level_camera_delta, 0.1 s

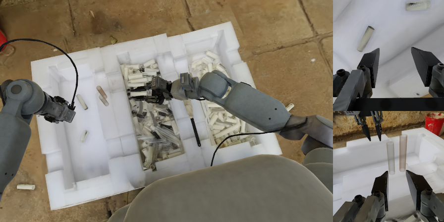R -122 887 317, -94 34 3, 3 0 100, 25. L -386 953 260, 0 99 11, -39 10 -92, 42. Camera 1185, 0 96 27, 100 0 0

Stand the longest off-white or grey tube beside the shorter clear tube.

R500500500500500500501 L504527538509526511498
